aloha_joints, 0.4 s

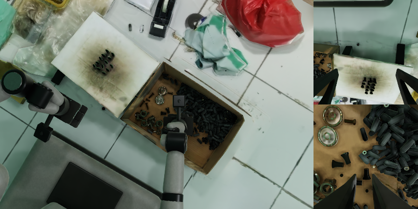R joints -6 23 -27 -93 13 61 -8, 455 -139 46, 30 16 -94, 48 -88 0, 24. L joints -4 72 -7 -141 -23 -51 -91, 302 171 275, -2 -5 -100, 0 100 -5, 89. Camera 370 -105 1462, 6 4 -100, 49 -87 0
[-0.061, 1.259, -0.125, -2.459, -0.400, -0.897, -1.596, 0.99, -0.109, 0.399, -0.463, -1.623, 0.232, 1.073, -0.138, 0.27]

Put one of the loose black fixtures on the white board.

[-0.061, 1.259, -0.125, -2.459, -0.400, -0.897, -1.596, 0.99, -0.098, 0.358, -0.433, -1.567, 0.226, 1.055, -0.111, 0.31]
